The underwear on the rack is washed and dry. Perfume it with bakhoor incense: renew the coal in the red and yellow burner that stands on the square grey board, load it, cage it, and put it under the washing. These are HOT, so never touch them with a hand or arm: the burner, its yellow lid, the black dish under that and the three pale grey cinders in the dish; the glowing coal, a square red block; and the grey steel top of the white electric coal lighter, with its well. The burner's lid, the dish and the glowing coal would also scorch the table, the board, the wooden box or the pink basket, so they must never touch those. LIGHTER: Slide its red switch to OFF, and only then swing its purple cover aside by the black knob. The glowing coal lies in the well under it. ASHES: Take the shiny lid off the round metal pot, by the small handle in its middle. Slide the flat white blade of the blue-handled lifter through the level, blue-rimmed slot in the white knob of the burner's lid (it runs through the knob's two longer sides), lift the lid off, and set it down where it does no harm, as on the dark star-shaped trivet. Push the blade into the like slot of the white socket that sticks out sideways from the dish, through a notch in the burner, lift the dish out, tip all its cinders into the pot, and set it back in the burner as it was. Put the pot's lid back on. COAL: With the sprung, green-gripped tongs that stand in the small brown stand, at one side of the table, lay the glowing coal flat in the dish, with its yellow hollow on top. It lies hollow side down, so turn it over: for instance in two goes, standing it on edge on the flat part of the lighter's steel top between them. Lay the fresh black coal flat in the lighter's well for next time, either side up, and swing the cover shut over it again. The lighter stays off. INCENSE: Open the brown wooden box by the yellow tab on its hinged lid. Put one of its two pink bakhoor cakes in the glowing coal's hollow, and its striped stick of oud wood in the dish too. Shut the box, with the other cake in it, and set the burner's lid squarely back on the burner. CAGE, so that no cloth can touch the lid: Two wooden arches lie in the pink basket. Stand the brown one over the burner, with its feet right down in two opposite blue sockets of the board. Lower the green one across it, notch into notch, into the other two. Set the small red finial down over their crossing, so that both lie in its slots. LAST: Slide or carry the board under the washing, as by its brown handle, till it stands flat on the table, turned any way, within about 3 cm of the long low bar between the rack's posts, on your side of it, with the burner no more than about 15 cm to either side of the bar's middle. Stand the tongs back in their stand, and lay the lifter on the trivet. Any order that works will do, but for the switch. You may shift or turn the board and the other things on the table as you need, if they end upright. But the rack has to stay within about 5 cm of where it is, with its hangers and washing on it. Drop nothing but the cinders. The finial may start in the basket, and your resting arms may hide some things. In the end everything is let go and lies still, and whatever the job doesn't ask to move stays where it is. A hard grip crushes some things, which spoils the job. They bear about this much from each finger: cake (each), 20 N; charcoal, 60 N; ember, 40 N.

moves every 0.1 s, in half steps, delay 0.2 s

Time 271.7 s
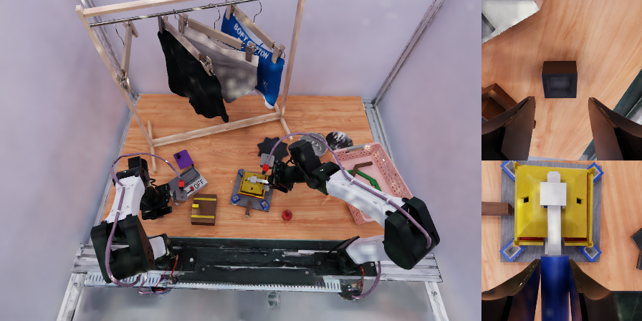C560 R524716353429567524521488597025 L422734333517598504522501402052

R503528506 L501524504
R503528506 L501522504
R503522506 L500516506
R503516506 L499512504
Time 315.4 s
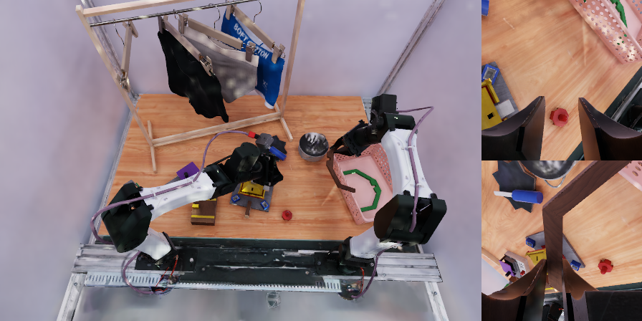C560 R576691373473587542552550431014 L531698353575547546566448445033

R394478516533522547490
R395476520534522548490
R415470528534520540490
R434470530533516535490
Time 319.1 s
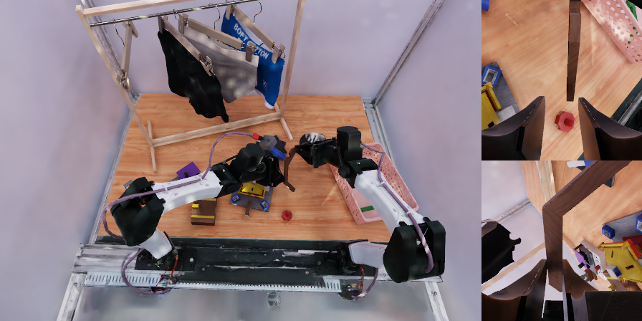C560 R550696377456558569510579440013 L534705355574550545567449446033

L534486523507502493500
L535486524507502493500
L537488523507502493500
L531484520507502493500
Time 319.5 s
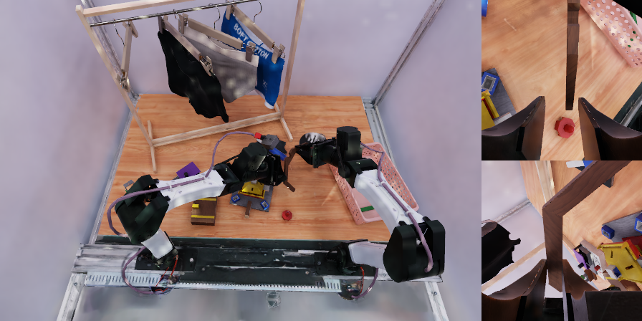C560 R550696377456558569510579439013 L536706356574549545567449446033

L527482516507502493500
L523478514507502493468
L523478514507502493468
L523478514507502493479
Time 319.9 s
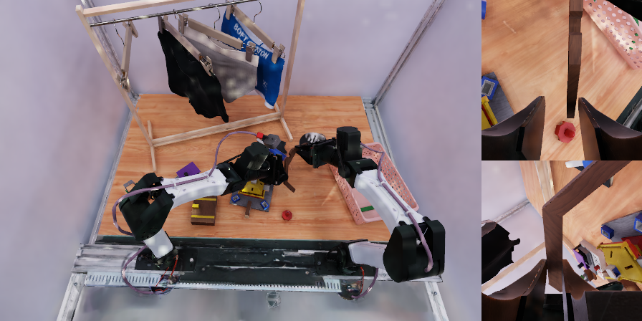C560 R550696377456558568510579439014 L537706357575549544566449445015

L517482517507500493493
L517482517506498494493
L514482514506498494493
R497498497 L511482511506500494493
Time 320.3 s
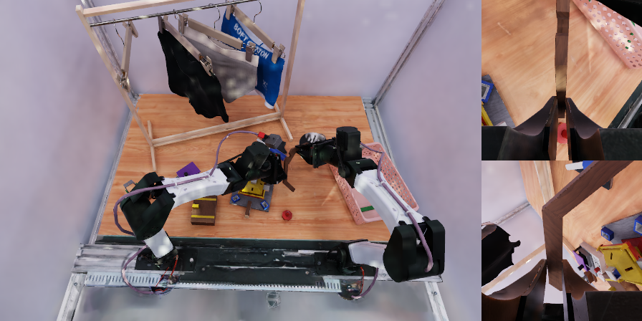C560 R551697377458559569510579439014 L539706357576549544565448445008

R493498493 L507482510506498494493
R490498493497494503490 L506482508506498494493
R491498492497496503490 L507484507506498494493
R491498492 L506484508506498494493
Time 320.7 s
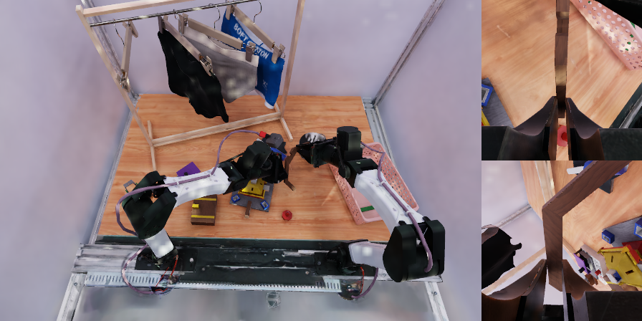C560 R551696378459558570510579440014 L539706357576548544565449444008

R493498493 L506484508506498494493
R493498493 L506484508506498494493
R493500493 L506484508506498494493
R493500493 L506484508504498496493
R493500493 L504486507504498496493
R493502493 L504486507
R493502493 L504488507
R491504492496496501490 L503488506
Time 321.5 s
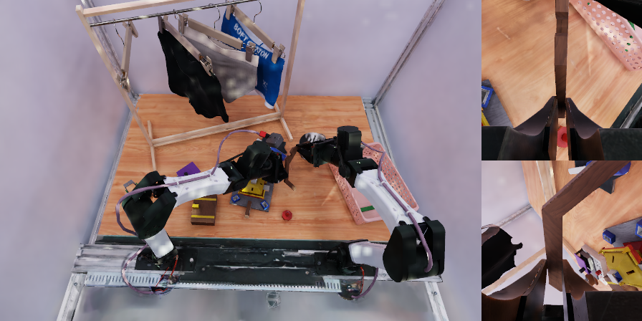C560 R551696378459558570510580440014 L539705358576548544565449444008

R493504490496496501490 L504490504
R493506490494496503490 L504490504
R493506490494496503490 L504490504
R493506490494496503490 L503490503
R493506490494496503490 L503490503
R493508490494496503490 L503492503
R493508490494496503490 L503492503
R493508490494496503490 L503492503
R493508490494496503490 L503492503
R493508490494496503490 L503492503
R493508490494496503490 L503492503
R493508490494496503490 L503492503
R493508490494496503490 L503492503
R493508490494496503517 L503492503
R493508490494496503517 L501492504
R493508490494496503516 L501492504
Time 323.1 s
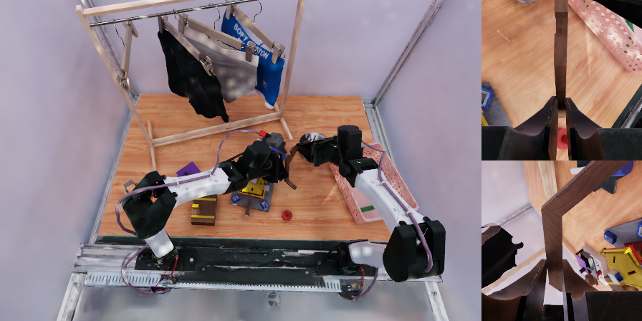C560 R550695378457557570510580440021 L540705358576546545565449443008

R503510497
R507512501497504494500 L497502497
R510514501497506494500 L497502497
R510514501499506493500 L497502497
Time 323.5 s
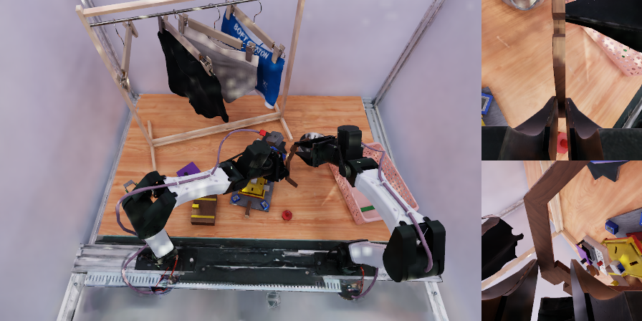C560 R549694377454557568509579440031 L540704359576545546564449443008

R520500486499506493500 L497502497
R531484469497506494500 L497502497
R541468453500504494500 L497502497
R548458443 L496504499
R537468457 L489508506
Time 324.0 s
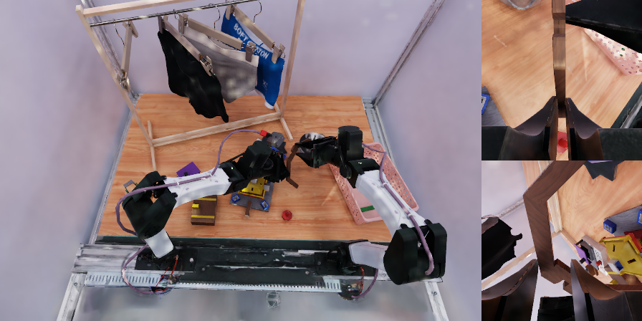C560 R551692372455558567510578439031 L542702357578543545562448441007

R527476482 L484520504496498507494
R524474513511508497500 L483542480489504511494
R523468528517510497500 L486548469486508514494
R524462535520512497500 L489548466486508514494
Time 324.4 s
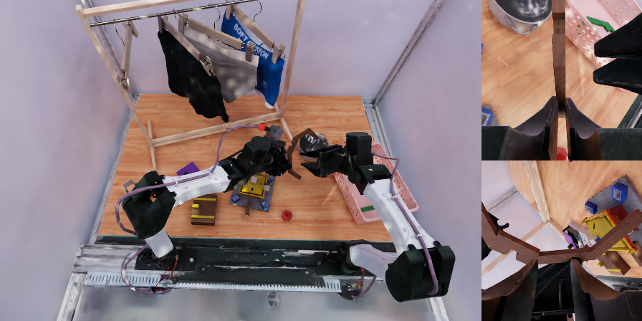C560 R552694363452564560513573432031 L541698363577538551564448443007

R526458540523512497500 L489546469487508513494
R523458540524512499500 L490540473490506510494
R516460535523508497500 L496526479493506507494
R509466528520506497500 L501508487
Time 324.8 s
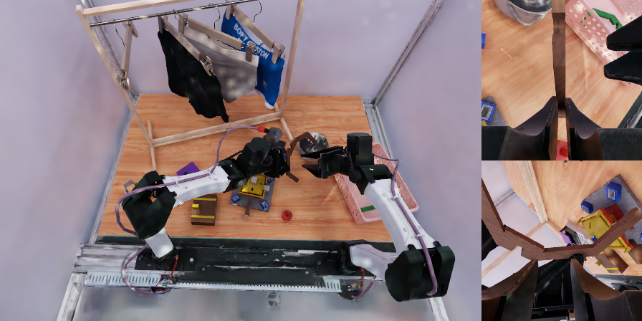C560 R554693364454564561511573432031 L540703361576544548565449444007

R506474520516504499500 L504496493
R504482513511502500500 L504492499
R500494506 L504490501
R500500503 L504490504
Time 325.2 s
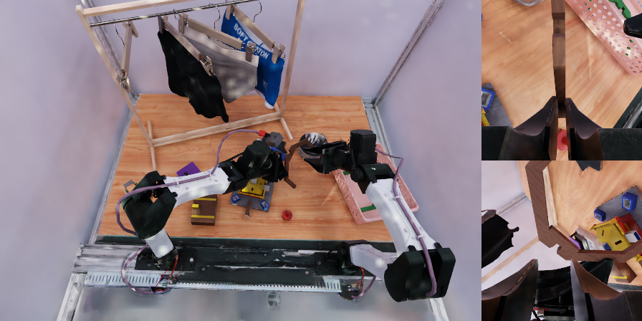C560 R555689368456559567511578438031 L539705358576547546565449444007

R499506499 L504490504
R499508496 L501490504
R499508496 L503490506
R499508496 L501492504
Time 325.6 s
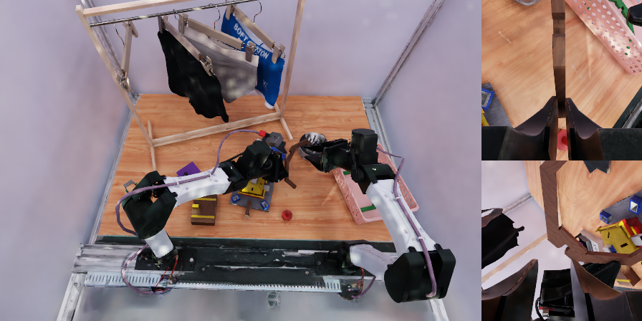C560 R555688368456558569510579440031 L539705358576547546565449444008

R499508496 L501490504
R499508496 L501492504
R499508496 L501492504
R499508496 L501492504
R521516490493496490500 L477480494506500497493
R545524483490490482500 L452468483507502496493
R552526482487490479500 L442466479508502497493
R554524477487484476500 L425476473508504500493
R548522472487478476500 L419492473507504504493
R557526469486476475500 L409512469504504510493
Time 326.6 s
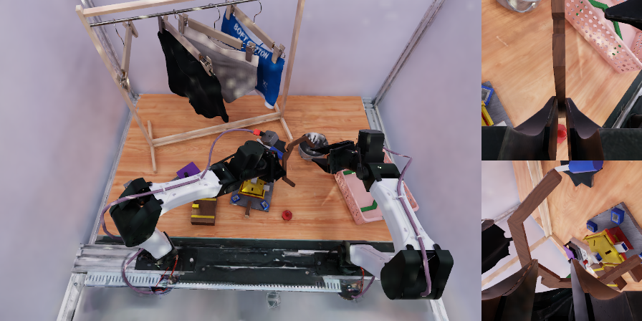C560 R564692367462565565519575436031 L533693355579538548561449439008

R561532467484474473500 L407514466504506513493
R558534465483472472500 L407510466503508514493
R558534462483472472500 L408514465503510517493
R558534462484472473500 L407522463501510521493
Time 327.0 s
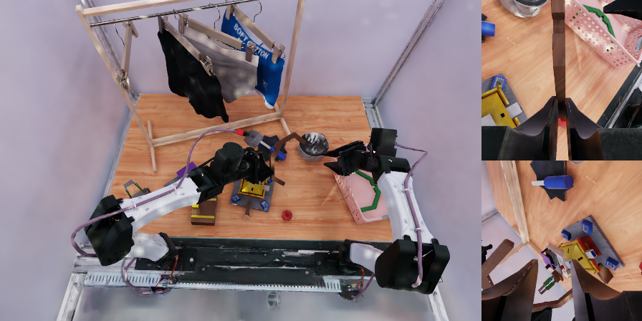C560 R575697364467574558534567433031 L520686351580533549559452435008

R561534462484472473500 L407530461500512525493
R562534463483474472500 L405534459500512528493
R566536465483474469500 L404540461499514535493
R572540464483474466500 L404546461499516541493
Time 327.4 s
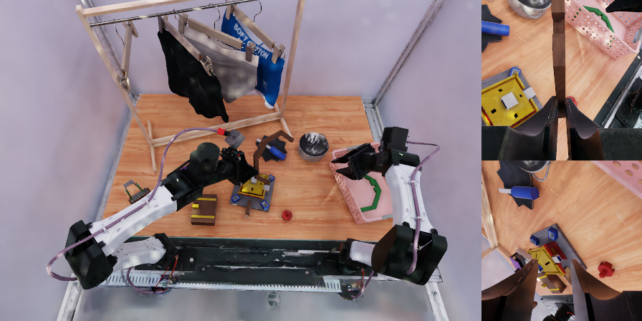C560 R584701361471581551546558433031 L508680347581531550559458431008

R569538467483476469500 L415548463497518542493
R573540466483476469500 L435546472497520545493
R576540466483476469500 L450540479497520545493
R572536470484478470500 L462542485497518542493
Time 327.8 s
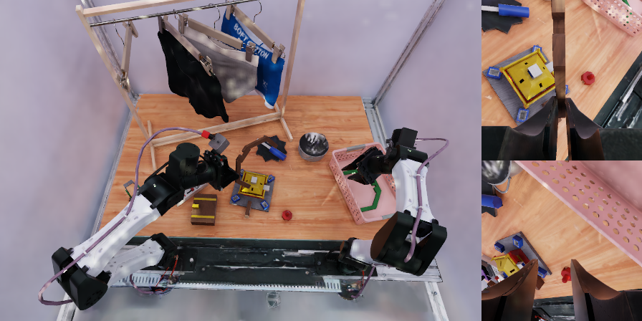C560 R595707357479588543560546435031 L495681344577540549562470427008

R575538470483478469500 L475552494494518545493
R575542470483476469500 L483562500492516548493
R573540472483478469500 L490560507492514545493
R578542473484480468500 L499562513492512545493
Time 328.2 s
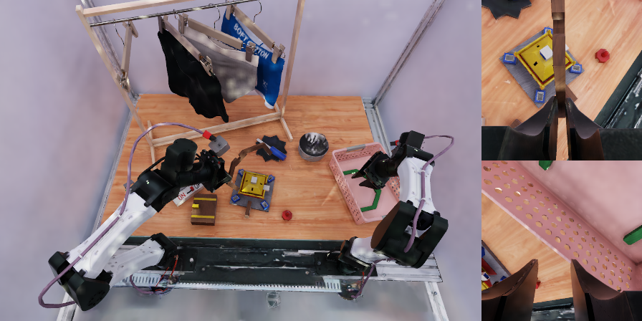C560 R607714352490593535573531439031 L491683343573553543559483421008

R581546473484478468500 L507564513492514545493
R578550473484480470500 L513560516493512544493
R572556470483482472500 L516562518493510541493
R562554472483482475500 L514558517492508537493
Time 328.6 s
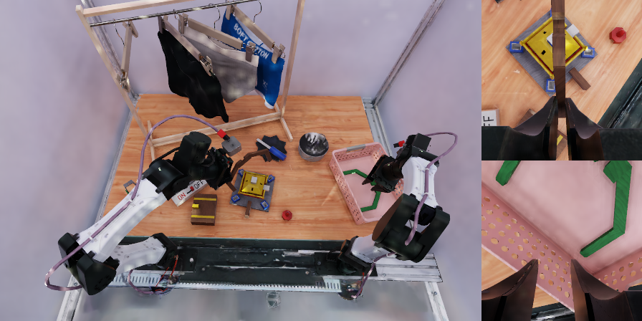C560 R617718350500595531581518444031 L494687345566564538556491418008

R554548474484484479500 L513552516493506533493
R548540480487488482500 L510546513492504528493
R541536482487490484500 L506542508493504524493
R528530483489492489500 L501538504493502521493
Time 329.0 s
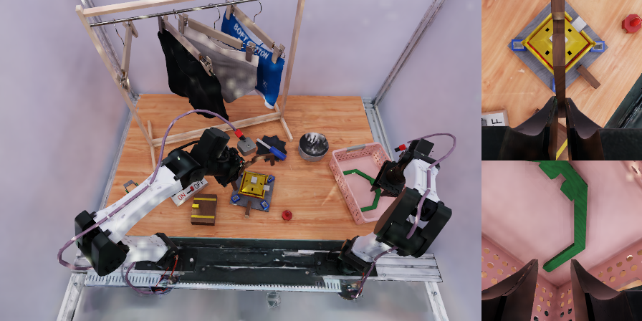C560 R625724348508596526586506449031 L498692348559573535554497416008

R517524486490494493500 L500540503493502518493
R508518486492498497500 L497542500492502517493
R503516486493500499500 L497544500493502516493
R500516486493500501500 L497544500493502516493
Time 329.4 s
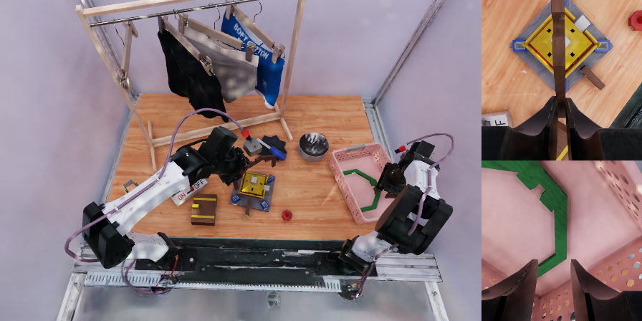C560 R629726347513596525588501452031 L499694349556575535553499416008

R497516486493500501500 L500546500493502516493
R499514487493500501500 L500546500493502513493
R499512487494502503500 L500542500493502513493
R499510490 L497536500494502511493
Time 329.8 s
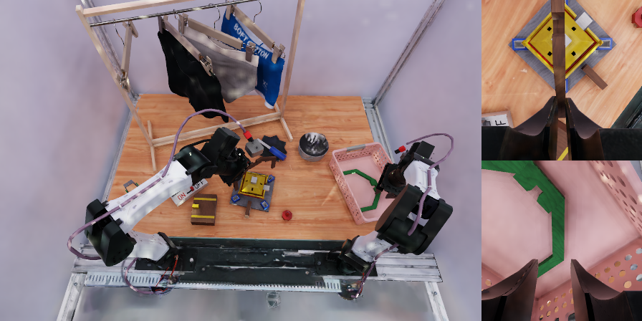C560 R629727346513596524588500452031 L499696350554577534553500415008

R499506493 L496536499493502510493
R497502497 L496536499493502510493
L496536499493500510493
L497532497494500508493
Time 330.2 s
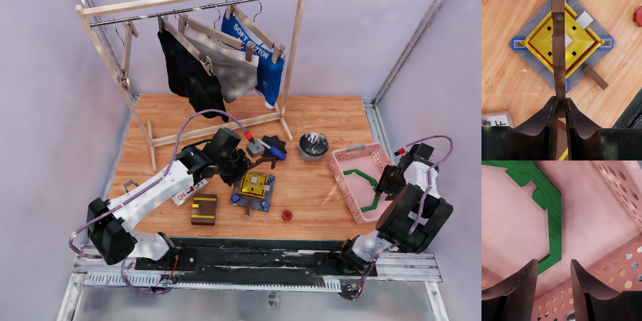C560 R629728345513597523588500452031 L500697350553578533553500415008

L496524496496500507493
L496514496
L497506497
L499504499
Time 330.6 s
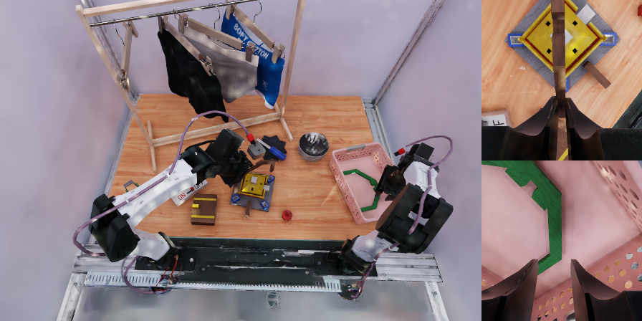C560 R629728345513597523588500452031 L499700350551580532553500415008

L499504499
hold
hold
hold
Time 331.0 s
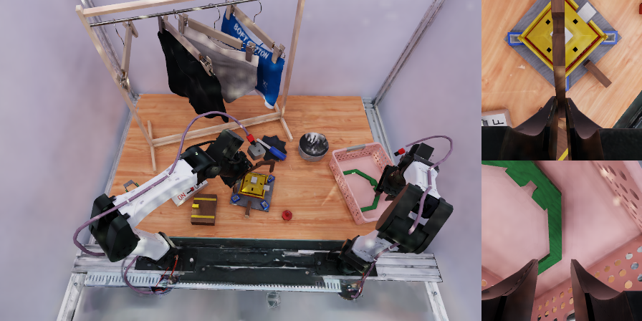C560 R629729345513597522588500452031 L499701350551580532553500415008

hold
R503514506 L500510500
R506528511 L501518501501502499493
R509538514 L501530501
R509536514 L503530503
R509524514506500494500 L506516506
R510516516506500494500 L504512504
R510514516506500494500 L504510504
